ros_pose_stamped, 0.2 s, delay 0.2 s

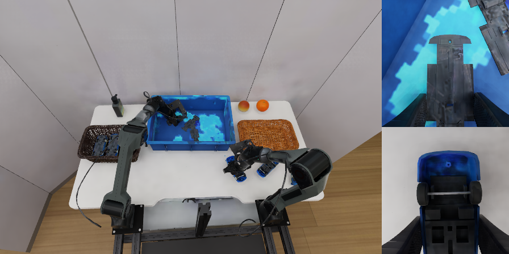R 189 -200 58, 14 4 -99, 34 -94 1, 49. L 526 92 17, 18 -40 -90, -91 -42 0, 44. Camera -192 35 1018, 55 -2 -84, -4 -100 0
right_pose: {position: {x: 0.1893, y: -0.2004, z: 0.0585}, orientation: {x: -0.983, y: -0.171, z: -0.072, w: 0.009}}
right_gripper: {position: 0.0493}
left_pose: {position: {x: 0.5260, y: 0.0921, z: 0.0166}, orientation: {x: 0.821, y: -0.525, z: 0.189, w: 0.121}}
left_gripper: {position: 0.0437}

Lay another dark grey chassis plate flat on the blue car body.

right_pose: {position: {x: 0.1777, y: -0.0831, z: 0.0926}, orientation: {x: -0.898, y: -0.419, z: -0.121, w: 0.055}}
right_gripper: {position: 0.0389}
left_pose: {position: {x: 0.5232, y: 0.0921, z: 0.0154}, orientation: {x: 0.822, y: -0.526, z: 0.181, w: 0.125}}
left_gripper: {position: 0.0353}
